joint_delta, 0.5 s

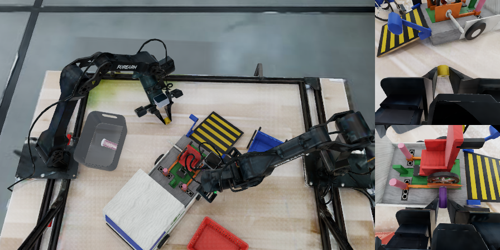R joints 17 106 62 -26 24 48, -35 -63 63, 30 42 -86, 80 -60 -1, 16. L joints 44 131 88 -56 44 102, 167 96 33, -60 -38 -71, -55 84 2, 21. Camera -309 -5 1013, 42 2 -91, 3 -100 -1

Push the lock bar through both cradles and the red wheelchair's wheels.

R497502503500499496484 L500471500492482464479
